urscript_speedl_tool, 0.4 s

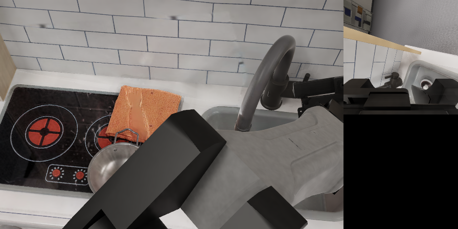R 197 533 362, 21 65 73, 19 70 -69, 61. Camera 586, 0 83 56, 100 0 0

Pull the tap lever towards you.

speedl(in_tool([0.002, -0.021, 0.031, -0.05, 0.08, 0.55]), a=5)
rq_move(47)
